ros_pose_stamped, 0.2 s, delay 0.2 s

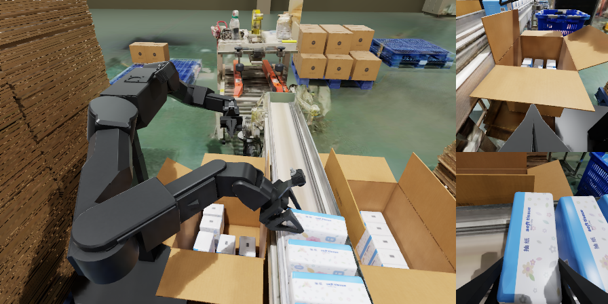R 507 -355 451, 80 -9 -59, -8 -100 4, 56. L 296 171 360, 13 -96 -26, -99 -13 0, 0. Camera 386 -788 933, -9 82 -56, 99 11 0
right_pose: {position: {x: 0.5068, y: -0.3550, z: 0.4507}, orientation: {x: 0.892, y: -0.025, z: 0.450, w: 0.037}}
right_gripper: {position: 0.0561}
left_pose: {position: {x: 0.2960, y: 0.1710, z: 0.3604}, orientation: {x: 0.595, y: -0.523, z: 0.459, w: 0.401}}
left_gripper: {position: 0.0000}

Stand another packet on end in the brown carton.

right_pose: {position: {x: 0.4811, y: -0.3444, z: 0.5487}, orientation: {x: 0.863, y: 0.095, z: 0.494, w: 0.040}}
right_gripper: {position: 0.0153}
left_pose: {position: {x: 0.2960, y: 0.1710, z: 0.3605}, orientation: {x: 0.595, y: -0.523, z: 0.459, w: 0.402}}
